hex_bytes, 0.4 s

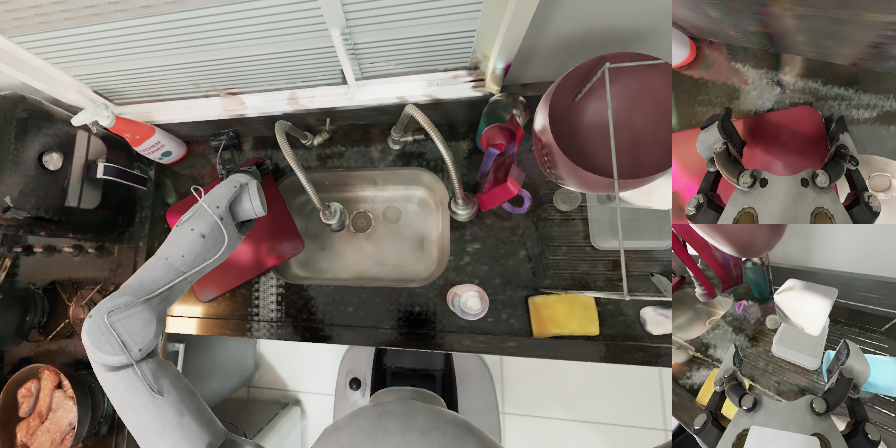R 439 703 36, -35 27 90, 94 3 35, 121. L -433 854 301, -32 74 59, 94 20 26, 118. Camera 879, -22 96 15, 98 22 0

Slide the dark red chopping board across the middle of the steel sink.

8008008008008008000007D863F8589007B06EE05C
